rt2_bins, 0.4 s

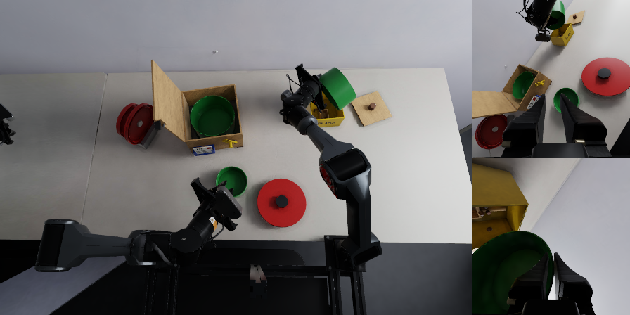R 556 -226 166, 76 -49 -44, 66 54 52, 7. L 157 70 260, 73 -34 -59, -66 -58 -48, 22. Camera -1 1 1031, 30 5 -95, 1 -100 -5

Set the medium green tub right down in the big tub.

0 125 135 123 109 117 128 255 128 128 128 128 128 128 196
